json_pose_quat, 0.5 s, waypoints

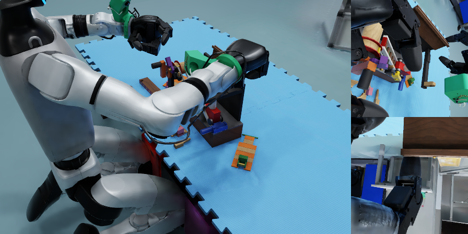R 439 -140 203, 49 9 -87, 76 44 48, 41, tips 4 60 127, 1 111 120, -42 46 51. L 291 62 242, -40 -91 -13, -89 42 -19, 51, tips -8 -57 130, -9 -116 125, -46 -48 60. Camera -94 -681 655, 41 67 -62, 85 -53 0
{"right": {"position": [0.439, -0.140, 0.203], "rotation": [0.195, 0.501, 0.826, 0.171], "gripper": 0.041, "thumb": [0.004, 0.060, 0.127], "index": [0.001, 0.111, 0.120], "middle": [-0.042, 0.046, 0.051]}, "left": {"position": [0.291, 0.062, 0.242], "rotation": [0.514, 0.350, -0.667, 0.411], "gripper": 0.051, "thumb": [-0.008, -0.057, 0.130], "index": [-0.009, -0.116, 0.125], "middle": [-0.046, -0.048, 0.060]}}

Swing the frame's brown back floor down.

{"right": {"position": [0.427, -0.138, 0.197], "rotation": [0.198, 0.496, 0.830, 0.164], "gripper": 0.048}, "left": {"position": [0.291, 0.062, 0.243], "gripper": 0.057, "index": [-0.009, -0.115, 0.125]}}
